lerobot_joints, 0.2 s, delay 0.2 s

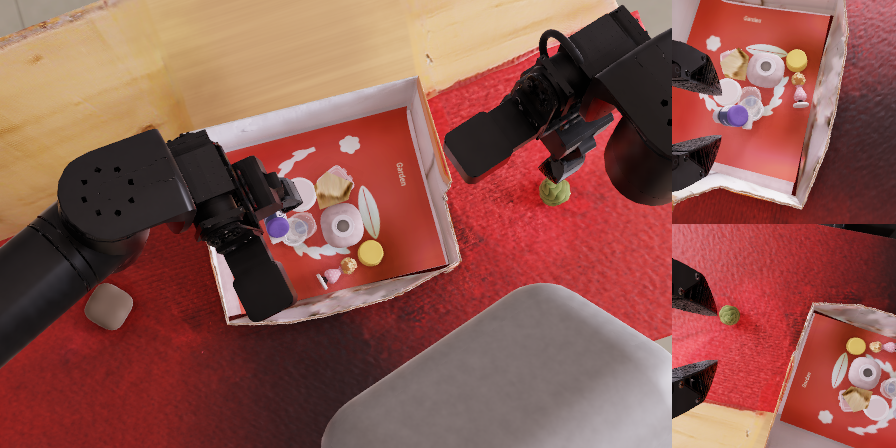R joints -55 -61 76 -134 23 56 85, 342 -225 179, 0 -1 -100, 97 25 -1, 45. L joints -64 42 -89 -99 -33 -19 -64, 379 69 93, 2 -17 -98, -12 98 -18, 40. Camera 152 61 1158, 18 -6 -98, -32 -95 0
{"right_j1.pos": -55.1, "right_j2.pos": -61.1, "right_j3.pos": 75.8, "right_j4.pos": -133.8, "right_j5.pos": 23.3, "right_j6.pos": 56.2, "right_j7.pos": 85.4, "right_grip.pos": 48, "left_j1.pos": -63.6, "left_j2.pos": 41.6, "left_j3.pos": -89.1, "left_j4.pos": -99.4, "left_j5.pos": -32.7, "left_j6.pos": -19.2, "left_j7.pos": -64.1, "left_grip.pos": 43}

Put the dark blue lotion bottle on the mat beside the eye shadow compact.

{"right_j1.pos": -55.5, "right_j2.pos": -60.3, "right_j3.pos": 75.7, "right_j4.pos": -133.7, "right_j5.pos": 23.3, "right_j6.pos": 57.2, "right_j7.pos": 85.8, "right_grip.pos": 49, "left_j1.pos": -63.6, "left_j2.pos": 40.3, "left_j3.pos": -90.0, "left_j4.pos": -96.6, "left_j5.pos": -34.0, "left_j6.pos": -20.8, "left_j7.pos": -62.3, "left_grip.pos": 42}
